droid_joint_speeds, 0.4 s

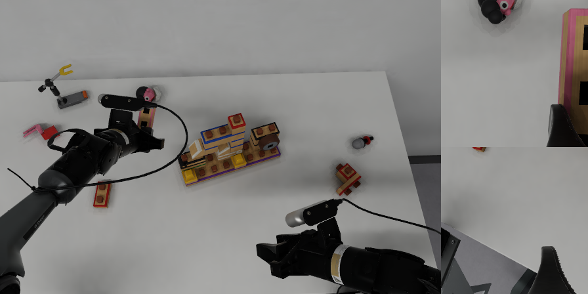R joints 65 44 -35 -7 41 54, 113 -100 211, 35 61 -71, 35 -79 -51, 44. L joints -20 91 -59 5 24 -13, 385 152 143, 57 -20 -79, -25 -97 6, 31. Camera 5 1 853, 43 -3 -90, -6 -100 1

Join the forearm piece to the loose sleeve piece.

[0.00, 0.00, 0.00, 0.00, 0.00, 0.00, 0.57, -0.24, -0.17, 0.24, -0.03, -0.33, 0.18, 0.81]
